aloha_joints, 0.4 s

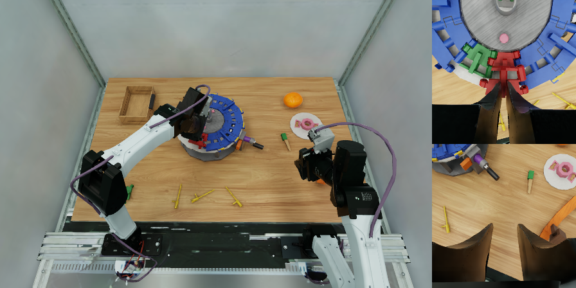R joints -1 37 48 -45 -20 -13, 218 -251 217, 77 33 -54, 40 -92 1, 36. L joints -35 99 86 -45 -8 -11, 352 88 149, 49 -18 -85, -34 -94 0, 7. Camera -142 -3 941, 50 2 -86, 2 -100 -2
[-0.603, 1.727, 1.499, -0.792, -0.136, -0.198, 0.08, -0.012, 0.641, 0.840, -0.780, -0.345, -0.219, 0.41]

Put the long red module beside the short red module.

[-0.606, 1.698, 1.467, -0.777, -0.133, -0.206, 0.00, -0.012, 0.641, 0.840, -0.780, -0.345, -0.219, 0.41]
